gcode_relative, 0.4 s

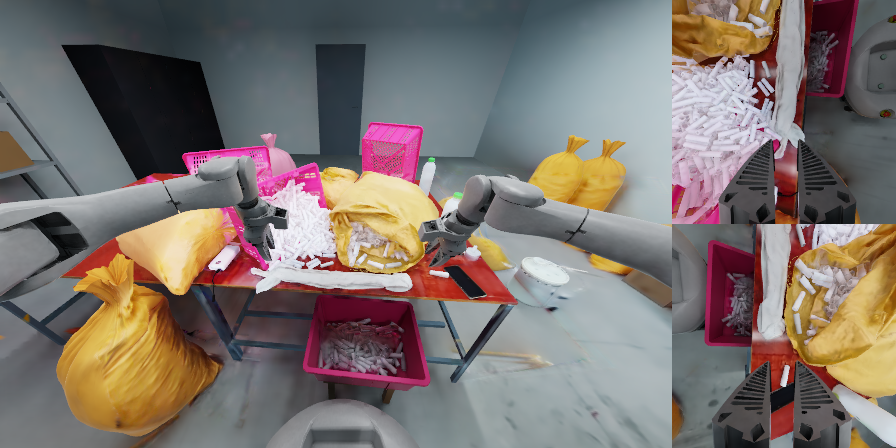R 577 -311 162, 37 0 -93, 93 0 37, 42. L 593 255 176, 26 0 -97, -97 0 -26, 42. Base. Camera 47 24 659, 83 0 -55, 0 -100 0

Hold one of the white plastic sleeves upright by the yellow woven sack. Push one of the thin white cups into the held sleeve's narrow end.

T1 G91 G1 X0.0 Y0.0 Z0.0 A0.0 B0.0 C0.0 S42.0
T2 G91 G1 X0.0 Y0.0 Z0.0 A0.0 B0.0 C0.0 S41.7
M100 (base) 20.5 3.8 0.3
